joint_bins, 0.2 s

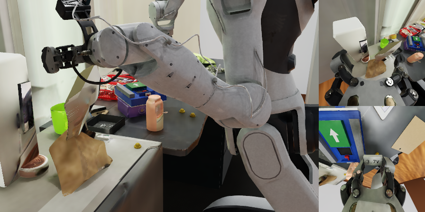R joints 52 -84 -77 -108 130 30 9, 365 -195 164, -1 -3 -100, -64 -76 3, 48. L joints 93 -73 -148 -118 12 -50 -76, 361 445 356, 89 -39 -25, -40 -92 -1, 120. Camera -169 1136 543, 36 -86 -35, -92 -39 -1

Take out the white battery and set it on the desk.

118 133 121 123 122 114 121 79 128 128 128 128 128 128 128 255
